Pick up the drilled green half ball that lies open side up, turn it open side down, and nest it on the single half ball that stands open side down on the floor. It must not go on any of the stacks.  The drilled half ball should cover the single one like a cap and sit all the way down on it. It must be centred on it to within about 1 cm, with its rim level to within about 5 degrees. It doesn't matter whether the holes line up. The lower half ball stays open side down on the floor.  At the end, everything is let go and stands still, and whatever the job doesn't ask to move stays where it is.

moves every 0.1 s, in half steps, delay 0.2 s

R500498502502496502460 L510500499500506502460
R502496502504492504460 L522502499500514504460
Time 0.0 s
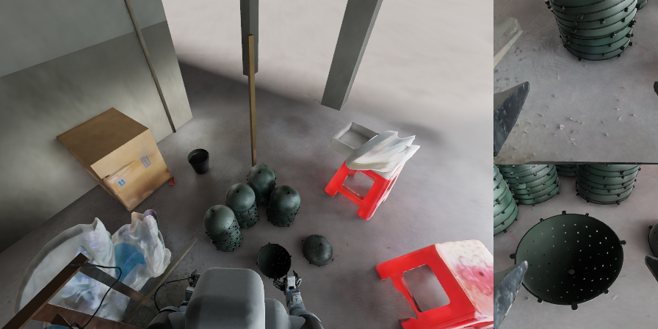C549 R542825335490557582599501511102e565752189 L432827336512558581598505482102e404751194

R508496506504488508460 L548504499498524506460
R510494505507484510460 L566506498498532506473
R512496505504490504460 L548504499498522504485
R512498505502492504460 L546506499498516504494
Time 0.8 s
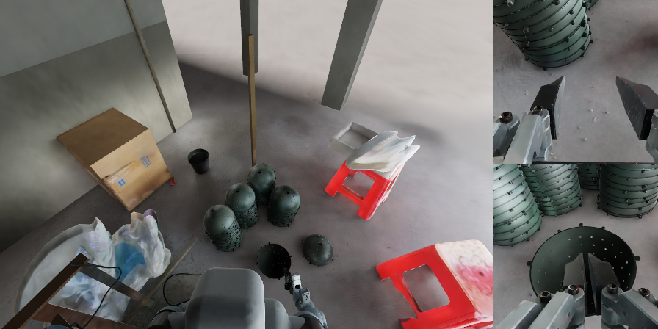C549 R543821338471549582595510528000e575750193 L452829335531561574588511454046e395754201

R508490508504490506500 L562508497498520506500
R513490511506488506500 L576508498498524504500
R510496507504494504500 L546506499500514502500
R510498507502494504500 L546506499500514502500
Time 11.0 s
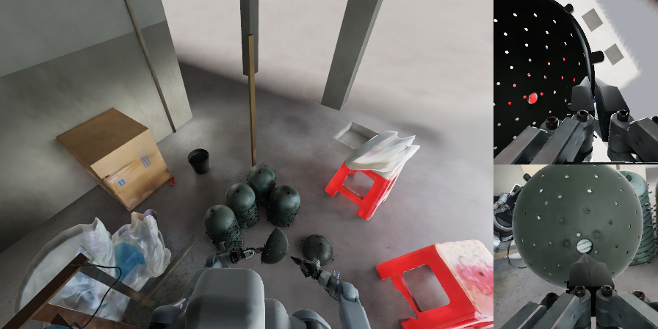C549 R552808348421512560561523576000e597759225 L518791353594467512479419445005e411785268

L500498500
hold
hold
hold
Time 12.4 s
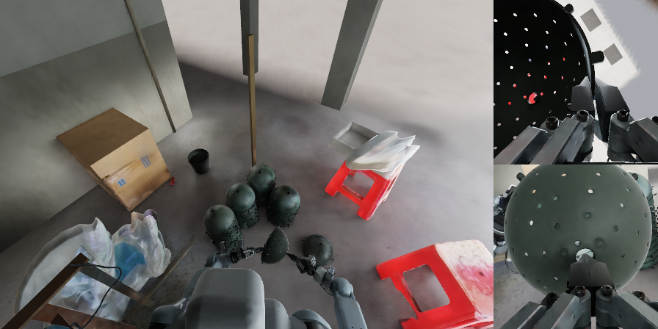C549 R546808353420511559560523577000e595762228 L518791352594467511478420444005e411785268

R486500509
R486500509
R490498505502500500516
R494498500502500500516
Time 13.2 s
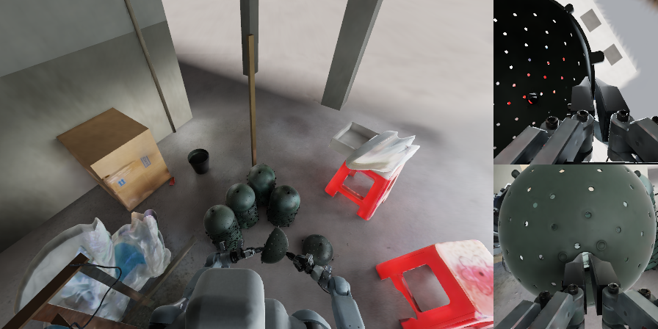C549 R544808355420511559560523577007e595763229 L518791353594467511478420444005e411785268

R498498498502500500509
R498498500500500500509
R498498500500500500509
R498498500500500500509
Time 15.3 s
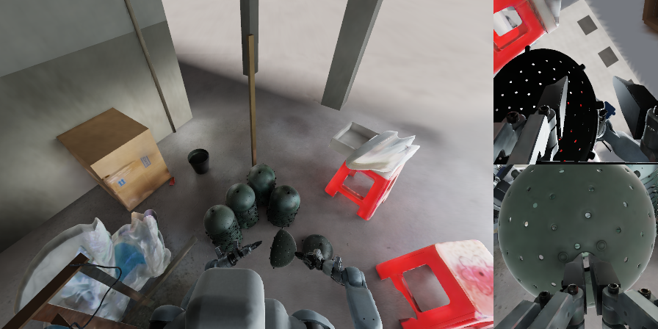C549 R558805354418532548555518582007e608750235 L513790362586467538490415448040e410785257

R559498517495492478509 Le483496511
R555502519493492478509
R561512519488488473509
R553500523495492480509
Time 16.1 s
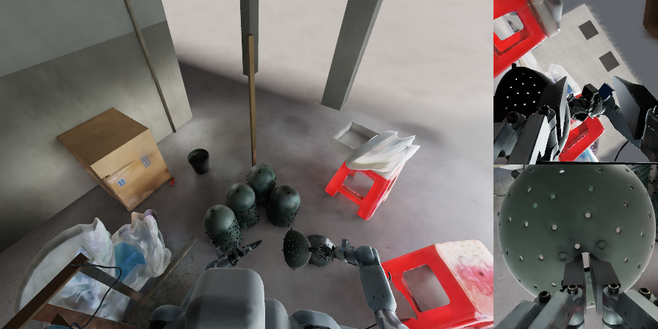C549 R580809360429564529547511588007e618739251 L512790362586466539490415448040e409785257

R553522525492492468509
R560518539492492464509
R556518543494494466509e501486558
R548524539494496466509e499488554
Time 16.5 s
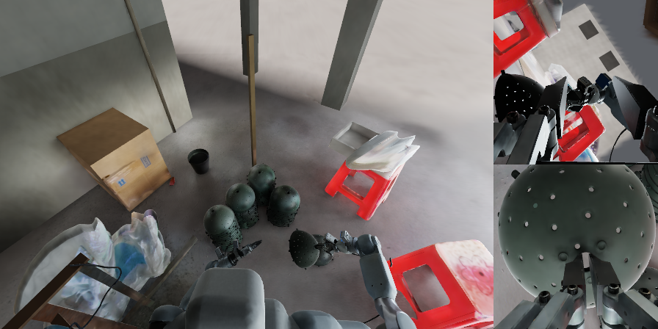C549 R590812365443579522544506590007e619737260 L513790362586466538490415448040e407784258

R550530535492496462509 Le486496509
R542532540492498464508 Le486496509
R536536540492498466509
R534542538492500464509
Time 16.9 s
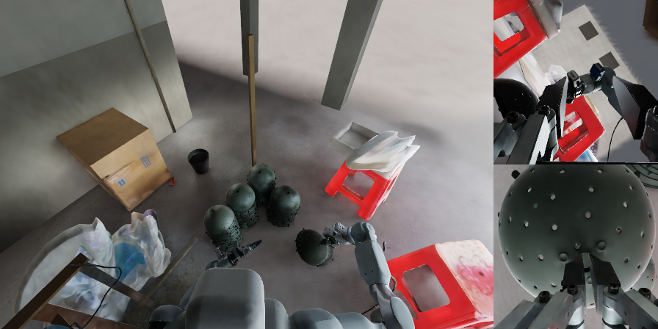C549 R601819372465592516542500591007e617736271 L512790362586466538490415448040e406784259

R532546536492502464508e483500557
R515528521495500480508e494492536
R513526515495500482508
R517532517495504476508
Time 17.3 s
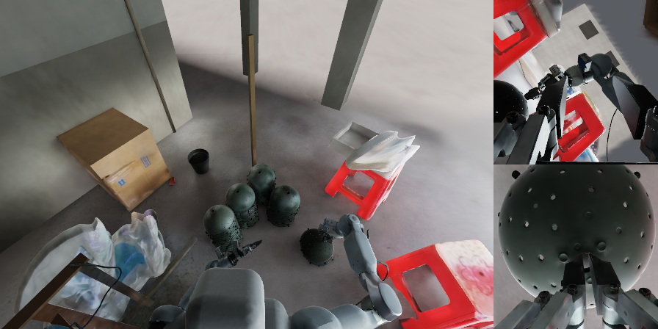C549 R606827379486598511541495591007e614739281 L512790362586466538490415448040e406784259

R505536518495502478508
R505520512497502488508 Le488496507
R508516508498502494508 Le488496509
R512518507498502494508
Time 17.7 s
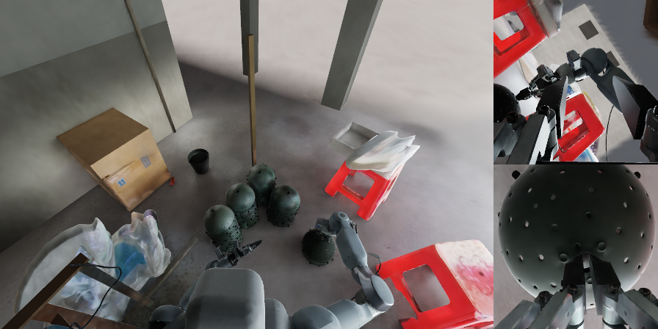C549 R607833382500600508541493591007e611740287 L512790362586466538490415448040e406784260

R506520506498502494508
R506516504500502494508e499494512
R506514504500502496508e501492510
R508508500498500496508
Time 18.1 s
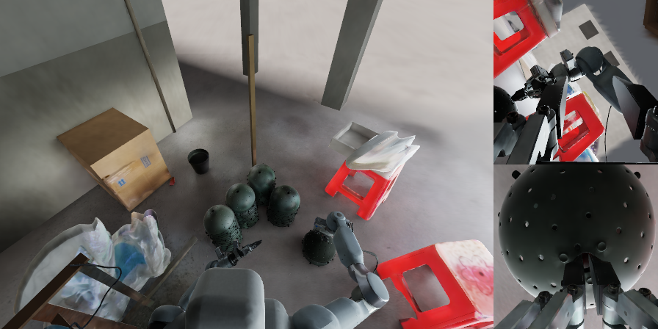C549 R608837383503600507542492590007e609741289 L512790362586466538490415448040e405784260

R506508502500502498508
R504512502500502500508
R504510498500500500508
R504506498500500500508
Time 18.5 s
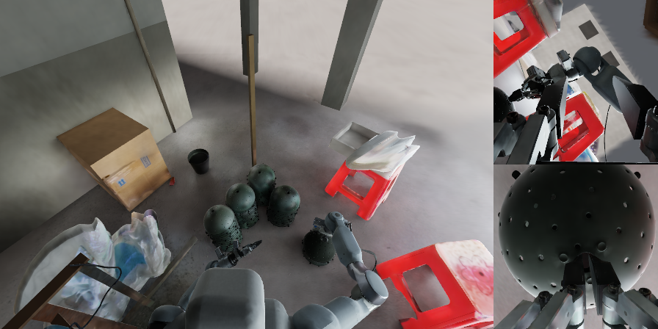C549 R609839383505600507542492590007e609740290 L512790362586466538490415448040e404783260

R502502500500500500508
R502500500500502500508
R502500500500502500508
R502500500500500500508
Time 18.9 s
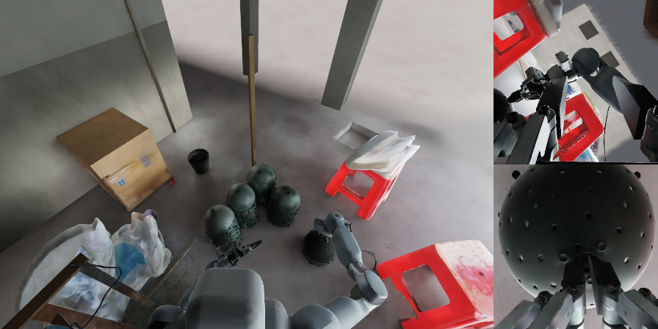C549 R609840383505600507542492590007e609741290 L512790362586466538490415448040e404783261

R502506500500500500508
R502512500500500500508
R502516500500500500508
R502516500498500500508
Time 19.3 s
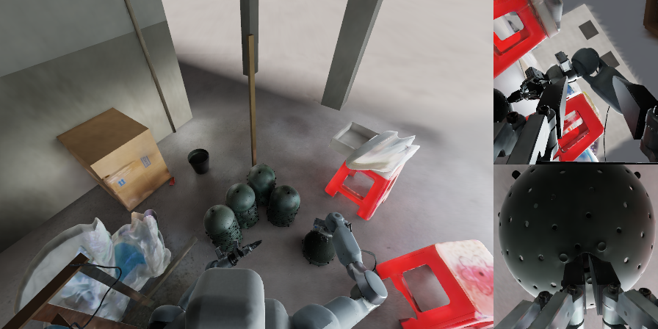C549 R610841383505600507542491590007e608741291 L512790362586466538490415448040e404783261

R504516500498502500508
R504514500500500500508
R504514500500500500508
R504516498500500500508
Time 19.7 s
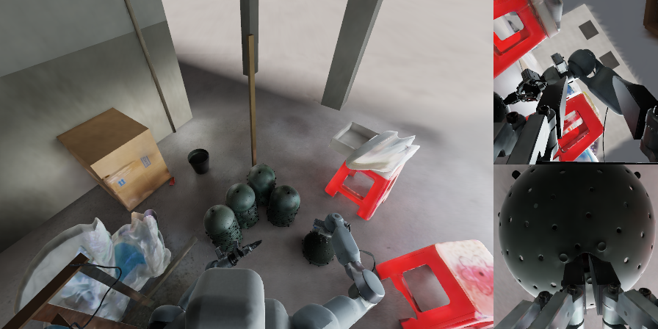C549 R610844384505600507542492590007e607743292 L512790362586466538490415448040e404783261

R502516500500500500508
R502516498500500500508
R502516500500500500508
R502516498498502500508
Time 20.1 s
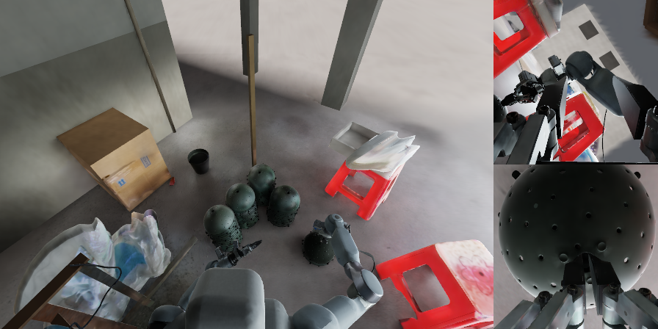C549 R610846384505600507542492590007e606744292 L512790362586466538490415448040e404783261

R500516498498502500508
R500514500500500500508
R502514500500500500508
R502516498500500500508
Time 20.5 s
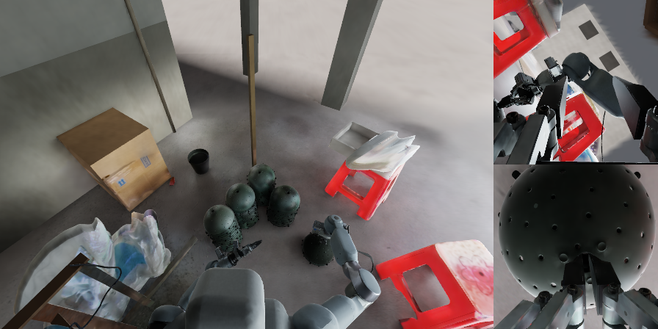C549 R610849384504600507542492590007e605745293 L512790362586466538490415448040e404783261

R502516498500500500508
R502516496500500500508
R502518498500500498508
R500518498498500500508
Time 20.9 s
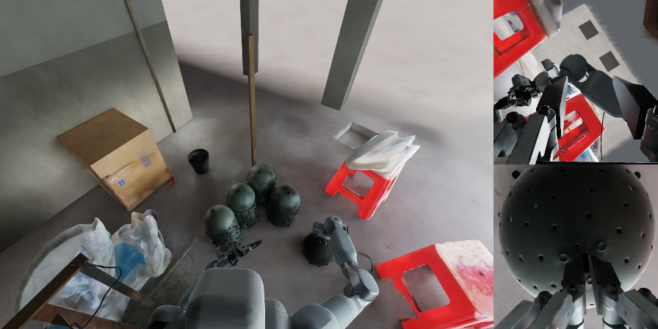C549 R611852384504600507542492590007e604746294 L512790362586466538490415448040e404783261

R500516498498500500508
R502514498500500500508
R500500500500500500508
R500500500500500500508
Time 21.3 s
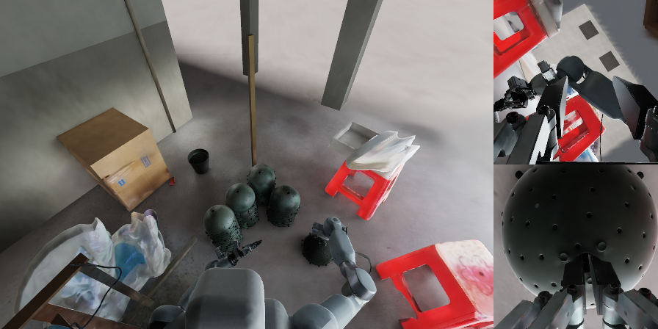C549 R610855384504600507542492590007e603747294 L512790362586466538490415448040e404783261

R500500500500500500508
R500500500500500500508
R500502500500500500492
R500502500500500500492
hold
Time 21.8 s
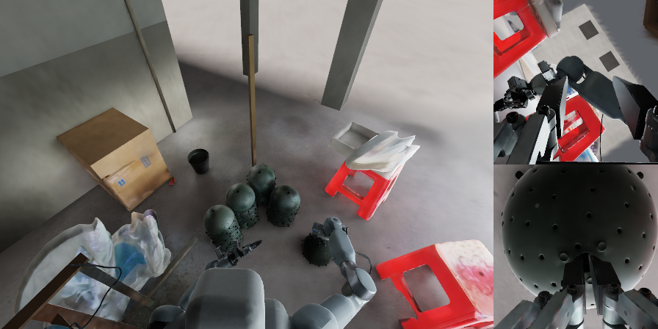C549 R610855384504600507542492590005e603747295 L512790362586466538490415448040e404783261

hold
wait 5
R500484500
R500468498
R500436500
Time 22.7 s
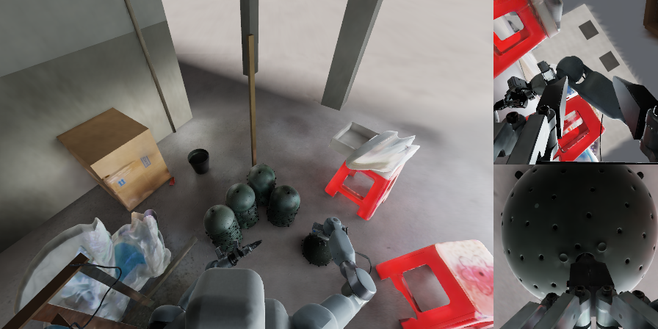C549 R610854384504600506542493590000e604746294 L512790362586466538490415448040e404783261

R500416504
R499422510
R496438508
R496468502
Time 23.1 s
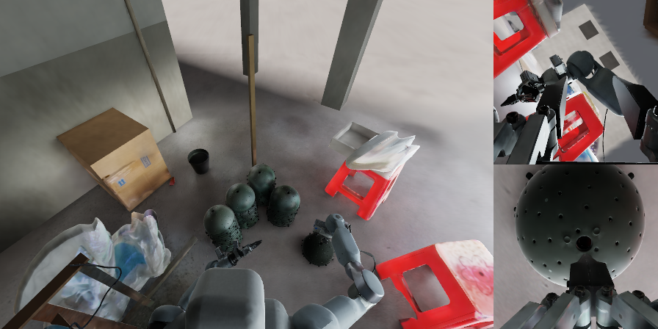C549 R611841383504600506543493590000e608742292 L512790362586466538490415448040e404783261

R500486504
hold
hold
hold
